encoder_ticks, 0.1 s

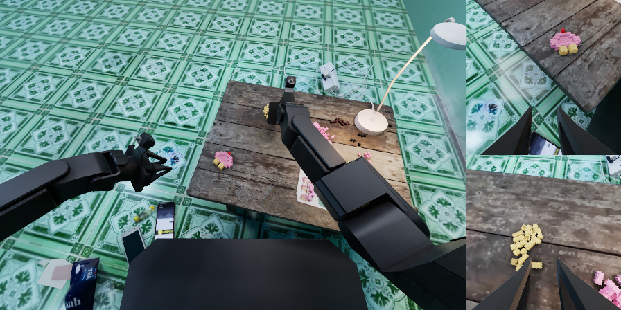R joints -27 5 30 -65 -24 -27 40, 690 -127 34, 70 1 -71, -5 -100 -7, 28. L joints 15 -54 -48 95 42 -21 -20, 474 213 63, 42 -61 -67, -82 -57 0, 28. Torso joints 273. Base. Camera 217 24 570, 50 1 -87, 0 -100 0
1738,2109,2388,1313,1779,1743,2501,28,2218,1435,1504,3132,2522,1811,1823,28,273,0,0,2048

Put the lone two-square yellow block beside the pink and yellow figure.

1736,2106,2392,1321,1785,1741,2501,29,2217,1435,1504,3132,2522,1811,1823,29,273,0,0,2048
